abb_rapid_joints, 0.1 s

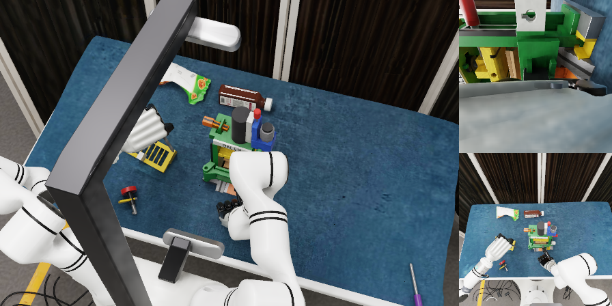R joints 109 -98 -23 -102 -4 36 -186, 395 -37 65, 97 24 -1, 0 -1 -100, 32, tips -14 76 140, -26 124 139, -27 81 80, -45 84 77, -63 89 72. L joints -26 -70 -13 -109 102 65 69, 396 168 259, 65 -9 -75, 40 -80 44, 14, tips 11 84 137, 24 117 135, 30 85 81, 49 88 78, 67 93 74. Camera -295 -242 1502, 47 16 -87, 31 -95 0
T_ROB_R: MoveAbsJ [108.6,-97.5,-23.1,-102.1,-4.0,36.1,-185.7], vmax, fine, tool0;
T_ROB_R: g_MoveTo 31.5;
T_ROB_R: Set_thumb [-14.1,76.0,139.8];
T_ROB_R: Set_index [-26.0,124.0,139.2];
T_ROB_R: Set_middle [-27.2,80.6,80.3];
T_ROB_R: Set_ring [-45.2,84.1,76.9];
T_ROB_R: Set_little [-63.2,88.6,71.8];
T_ROB_L: MoveAbsJ [-25.8,-69.6,-12.9,-108.8,101.9,65.2,69.2], vmax, fine, tool0;
T_ROB_L: g_MoveTo 14.4;
T_ROB_L: Set_thumb [10.8,83.6,137.1];
T_ROB_L: Set_index [24.2,116.7,135.5];
T_ROB_L: Set_middle [30.4,85.3,81.1];
T_ROB_L: Set_ring [48.8,88.4,78.5];
T_ROB_L: Set_little [66.5,93.2,74.0];

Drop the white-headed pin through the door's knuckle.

T_ROB_R: g_MoveTo 9.2;
T_ROB_R: Set_thumb [-14.1,75.3,140.0];
T_ROB_R: Set_index [-25.9,123.2,139.0];
T_ROB_R: Set_little [-63.2,88.6,71.7];
T_ROB_L: MoveAbsJ [-29.7,-72.4,-12.7,-106.5,103.1,62.2,73.8], vmax, fine, tool0;
T_ROB_L: g_MoveTo 0.0;
T_ROB_L: Set_index [24.2,116.4,135.3];
T_ROB_L: Set_ring [48.8,88.4,78.4];
